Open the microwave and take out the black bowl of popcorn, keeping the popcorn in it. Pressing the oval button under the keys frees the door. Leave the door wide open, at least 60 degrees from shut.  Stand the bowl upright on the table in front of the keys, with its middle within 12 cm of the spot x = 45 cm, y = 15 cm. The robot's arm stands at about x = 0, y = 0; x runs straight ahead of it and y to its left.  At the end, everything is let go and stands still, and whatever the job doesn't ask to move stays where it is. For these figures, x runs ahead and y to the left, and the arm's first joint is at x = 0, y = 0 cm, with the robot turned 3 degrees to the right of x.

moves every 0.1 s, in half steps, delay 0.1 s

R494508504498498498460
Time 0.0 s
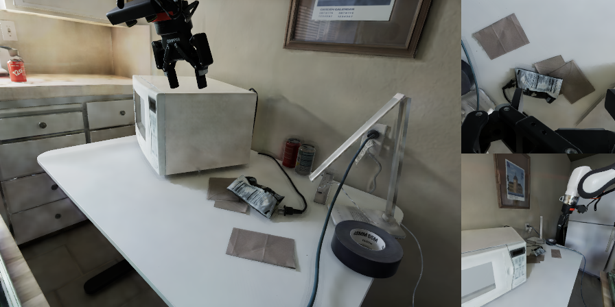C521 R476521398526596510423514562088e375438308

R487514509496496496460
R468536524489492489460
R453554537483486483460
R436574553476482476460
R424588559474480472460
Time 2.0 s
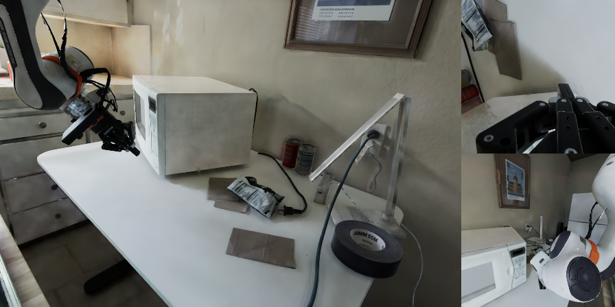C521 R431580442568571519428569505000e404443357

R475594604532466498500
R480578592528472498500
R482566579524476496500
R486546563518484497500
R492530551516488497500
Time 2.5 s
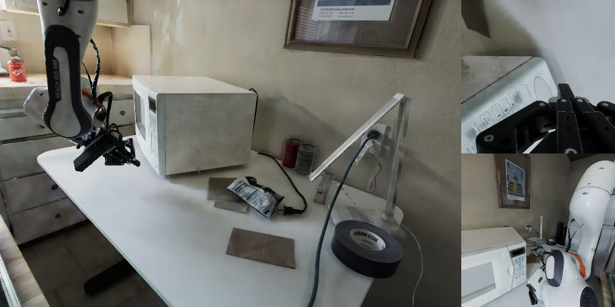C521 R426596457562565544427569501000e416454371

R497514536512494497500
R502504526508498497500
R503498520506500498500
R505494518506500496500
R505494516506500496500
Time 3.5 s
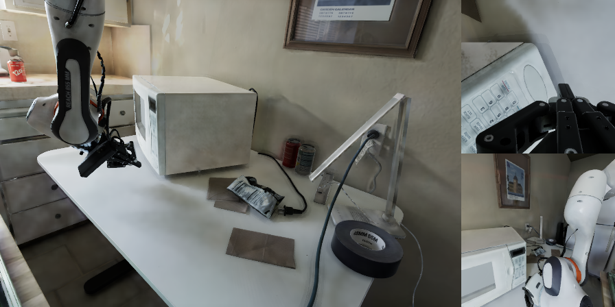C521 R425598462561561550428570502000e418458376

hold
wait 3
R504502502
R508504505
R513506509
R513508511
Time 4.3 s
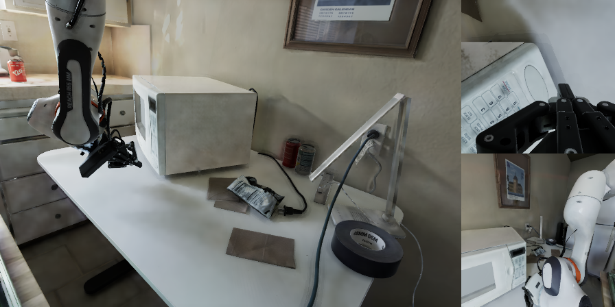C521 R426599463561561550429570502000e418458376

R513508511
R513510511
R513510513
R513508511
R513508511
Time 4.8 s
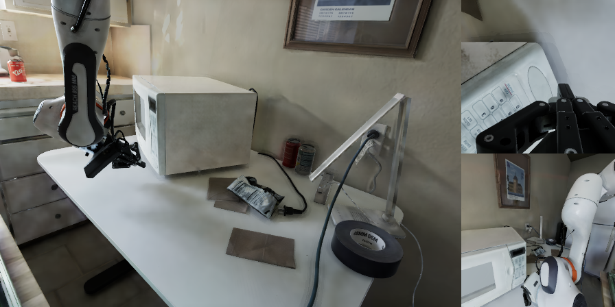C521 R429599465562560550429570503000e419460377

R513508511
R515508513
R513510511
R515508511496496502500
R515508511494496502500
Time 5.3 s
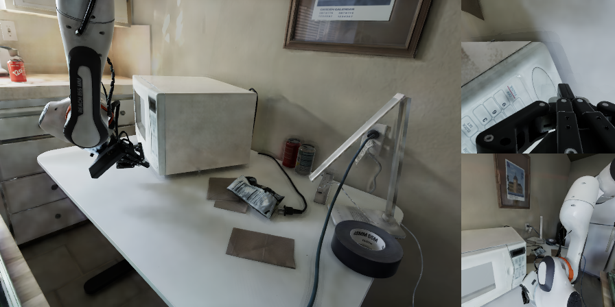C521 R431600467562560550429570504000e420461378

R515506511494496504500
R515506509494496504500
R515506509494496502500
R517506507494496502500
R517506507492496503500
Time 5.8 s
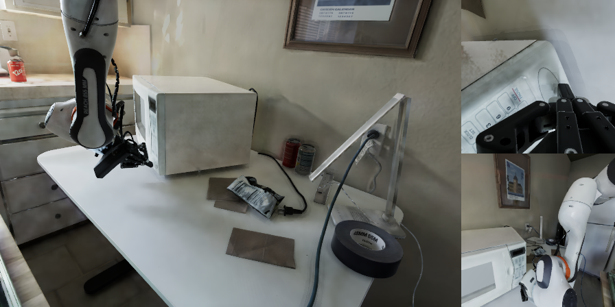C521 R434600469563559551429570505000e421462379

R517506507492496503500
R523504510494496502500
R529504512494498502500
R533502514494498502500
R535502514494498502500
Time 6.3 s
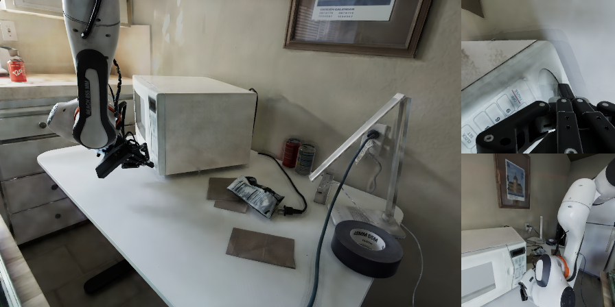C521 R435601470562560551429570504000e421463379

R535502516494498502500
R500500500500500500500
hold
hold
R504498500
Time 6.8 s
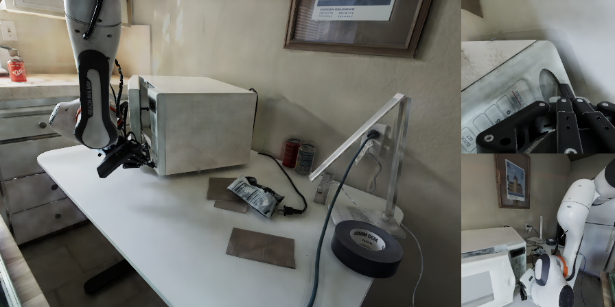C521 R435601470561560551428569504000e422463379

R508496499
R508496499
R508496499
R508496499
R508496499
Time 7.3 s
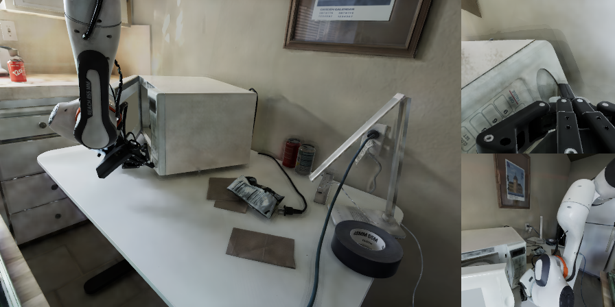C521 R434602470561561551428569504000e422463379

R508496499
R508496499
R508496499
R506496500
R504496500
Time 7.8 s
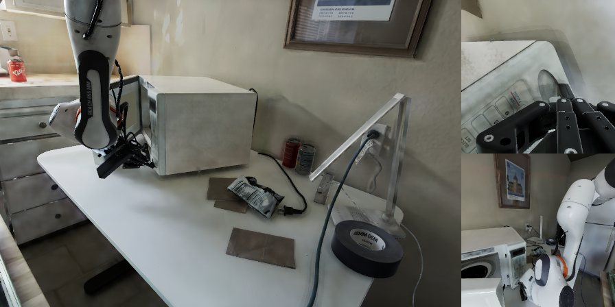C521 R435602470561560551428569504000e422463379

R504496500
R504496500
R504496500
R504496500
R504496500
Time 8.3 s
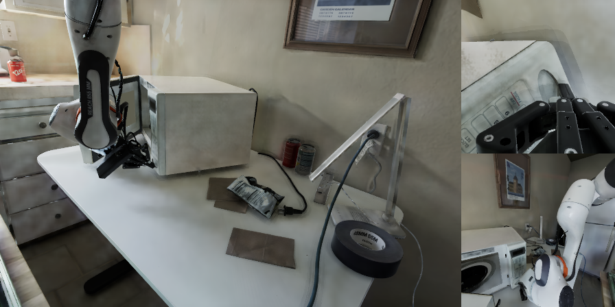C521 R435602470561560551428569504000e422463379

R504496500
R504496500
R504496500
R504496500
R504496500
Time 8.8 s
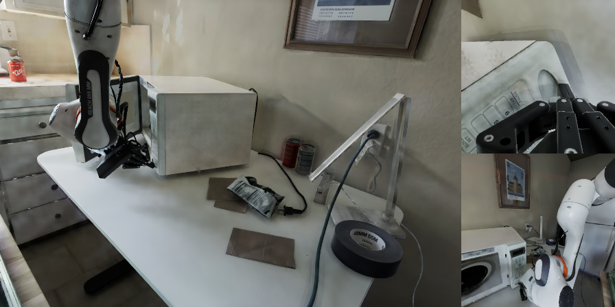C521 R435602470561560551428569504000e422463379

R504496500
R504496500
R504496500
R504496500
R504496500
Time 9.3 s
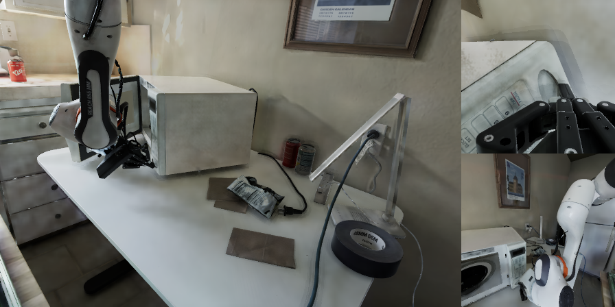C521 R435602470561560551428569504000e422463379

R504496500
R504496500
R504496500
R504496500
R504496500
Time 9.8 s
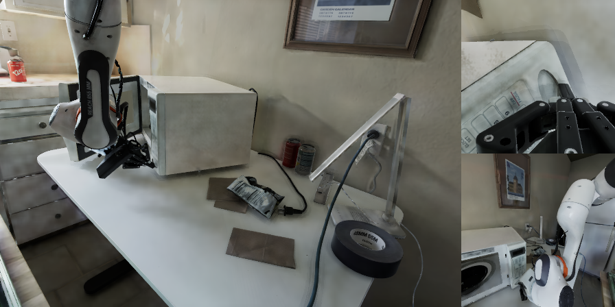C521 R435602470561560551428569504000e421462379

R504496500
R504496500
R498492496
R489488491
R466476478498498498500
R443464464496496498500
R429424461492482499500
R421386463490468499500
R422360469486452499500
R432346473482444497500
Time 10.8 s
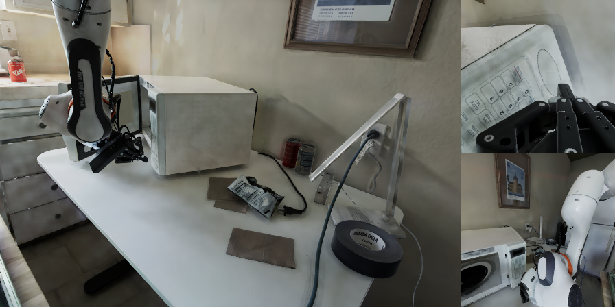C521 R428594470557561555428569498000e417457374

R432356497482440495500
R427372521483438493500
R416404554487442493500
R406430583490446495500
R401450607490450497500
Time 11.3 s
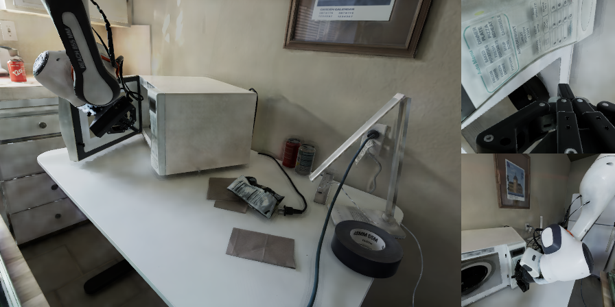C521 R418568476539563567436571471000e407444360

R396460620490450499500
R393470630488452501500
R389474634488452501500
R389478632490452503500
R391482630490452503500
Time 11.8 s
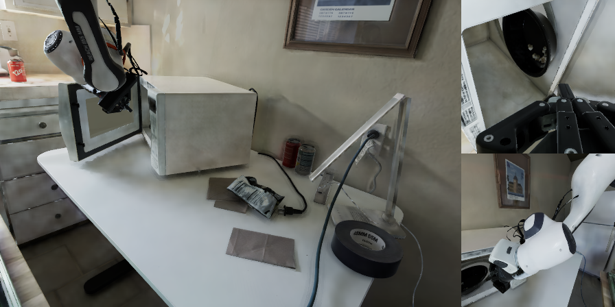C521 R405556497524563574449573454000e409447365

R392490612492452505500
R393498598492454505500
R393506576494458504500
R396508561496462504500
R395508549498470504500
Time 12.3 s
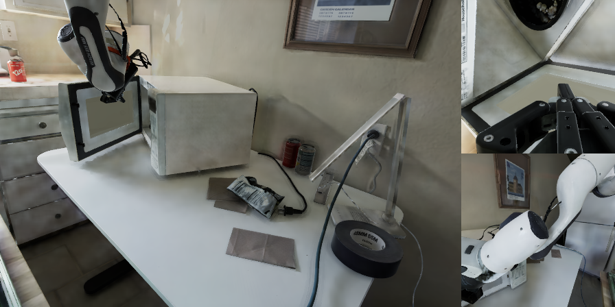C521 R391553514508566575462572441000e412455376

R397506541498476504500
R396504533498482504500
R398502529498486504500
R402502529498492502500
R404502529
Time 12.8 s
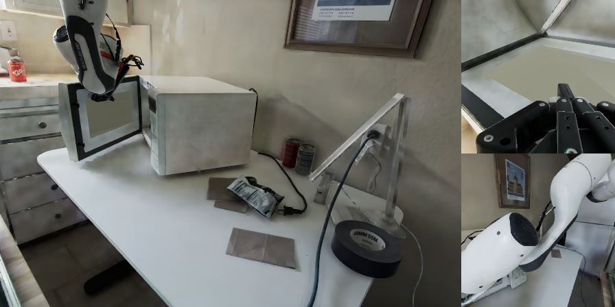C521 R378554520501566575468571438000e411460381

R404504531498496498500
R400506531498498498500
R400510535498500496500
R402512537498502494500
R408514536496502494500
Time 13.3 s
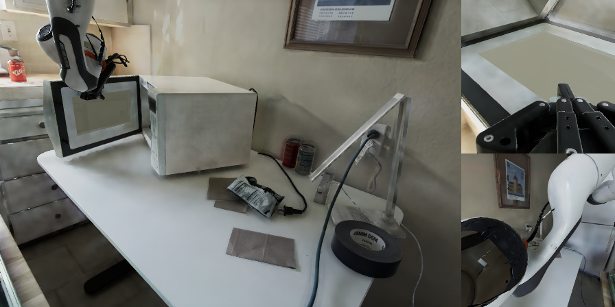C521 R366554525506565575469573439000e405463386

R414516534496502496500
R430516527
R443514520496498498500
R457512513
R467508508494496502500
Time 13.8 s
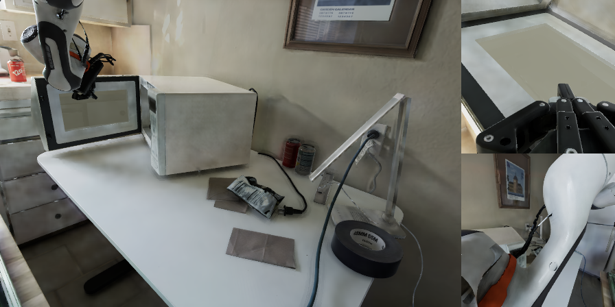C521 R357555530512565575471575440000e400467390

R468506504494496502500
R470506502494496502500
R468506500494494502500
R466508498494494504500
R468506500496494504500
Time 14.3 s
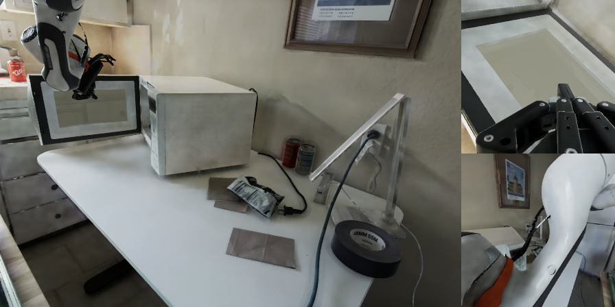C521 R356556531512566575471574440000e399468391

R478504500
R490502501
hold
hold
hold
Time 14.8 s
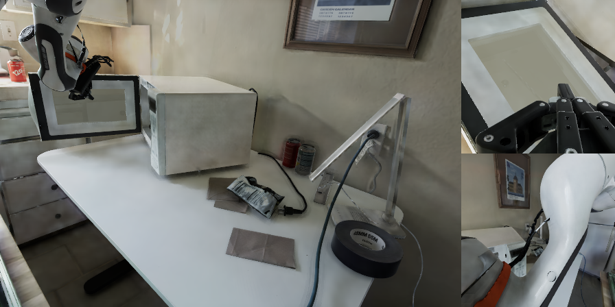C521 R353557531510567574471573438000e399469392

hold
hold
hold
hold
hold
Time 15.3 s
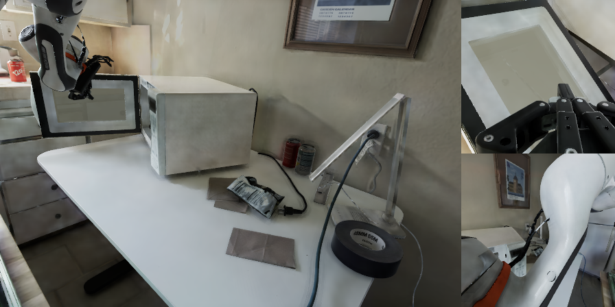C521 R352556531509567574471573438000e399469392

hold
hold
hold
hold
hold
R510504495500504498540
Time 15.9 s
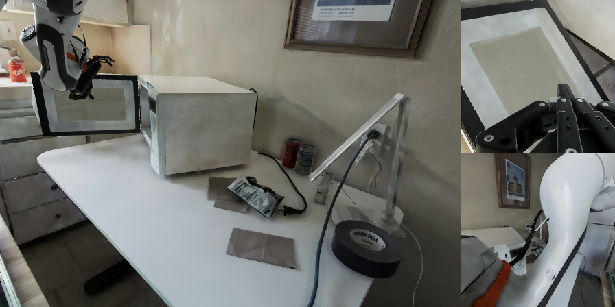C521 R353556531509567574471573438000e399469392

R520508495498508498540
R551518490498518496540
R579528488496528494532
R611540482493540492523
R627544477493548492514
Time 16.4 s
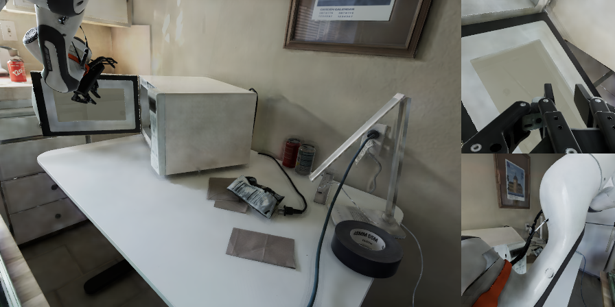C521 R359559531515567572468573439034e400469392

R635544475493552492505
R636542472493554492500
R636540472493554492500
R634542473495554492500
R627542477495552492500
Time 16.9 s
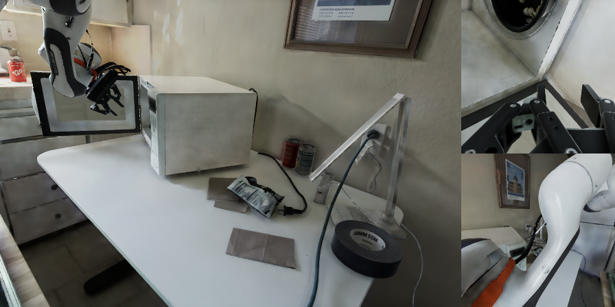C521 R385568527538570560455571446044e401470392

R619540482497550492500
R599532489498542494500
R582526496500538494500
R556518500502528496500
R538512503504522496500
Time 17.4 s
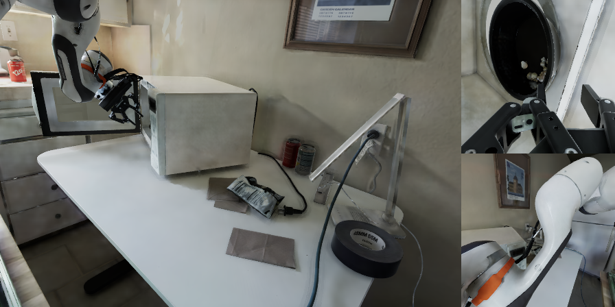C521 R406575523554571546446571454044e403473394

R520504505504516496500
R510500505504514496500
R504496506504512498500
R500496506504510498500
R500496506504510498500
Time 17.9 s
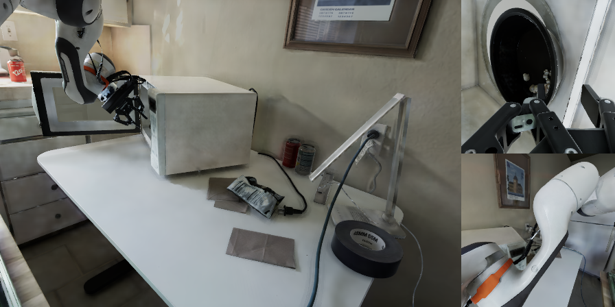C521 R409576523556571543444571457044e403475395

R500496504504508496500
R500498504504508496500
hold
hold
hold
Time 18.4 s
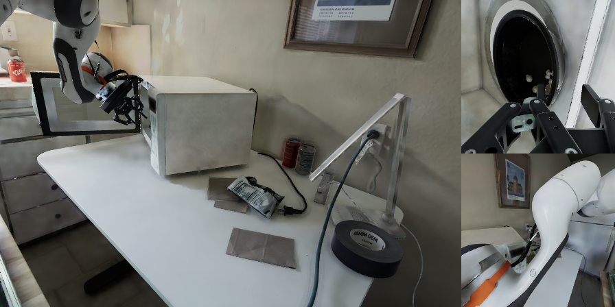C521 R409576523559569542444572460044e401475395

R504498500
hold
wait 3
R517518513
R536536530
R536538532
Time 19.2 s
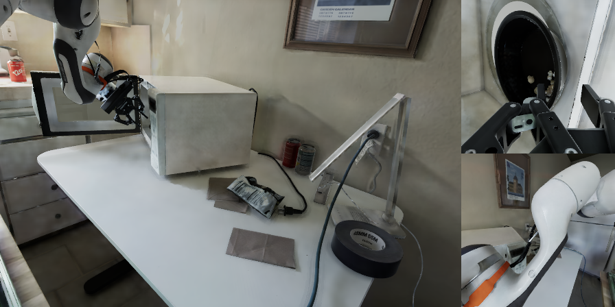C521 R411576524560569541444573461044e401477396

R541550539
R537554544500494502500
R527542540500492502500
R521538537500490500500
R516536533500490500500
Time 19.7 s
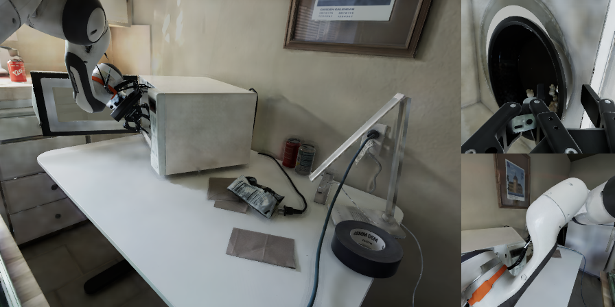C521 R418585527561569539442572463044e403484400

R510524527500490498500
R508514524500490498500
R504506522500490498460
R501502520500490498460
R501500518500490498460
